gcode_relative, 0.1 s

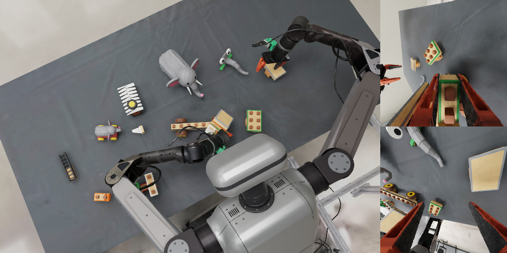R 414 -379 148, -9 33 -94, -24 -92 -30, 83. L 251 -85 119, 1 -67 -74, -23 72 -66, 31. Camera 151 139 1281, 18 -10 -98, -49 -87 0

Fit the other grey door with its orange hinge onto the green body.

T1 G91 G1 X2.1 Y-5.9 Z-2.0 A-0.8 B0.1 C0.9 S83.2
T2 G91 G1 X0.0 Y0.0 Z0.0 A0.0 B0.0 C0.0 S18.8
